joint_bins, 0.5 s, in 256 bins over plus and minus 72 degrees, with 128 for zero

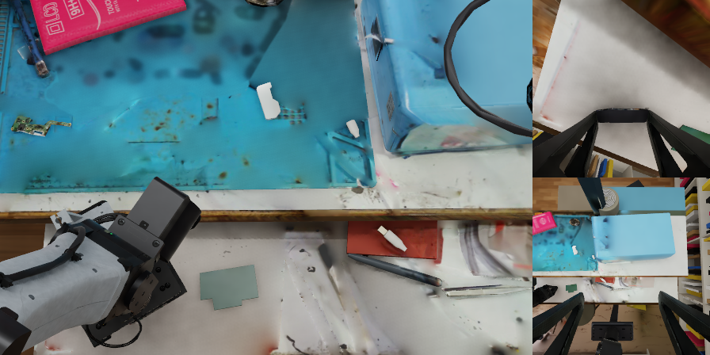R joints -13 77 98 -85 -6 -12, 270 -272 312, 46 1 -89, 2 -100 0, 98. L joints -33 91 29 -25 -8 -64, 185 136 -38, 12 8 -99, 52 -85 0, 66. Camera -3 13 858, 35 -4 -94, -2 -100 3

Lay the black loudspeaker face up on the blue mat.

135 96 61 196 87 133 214 130 113 137 119 130 127 147
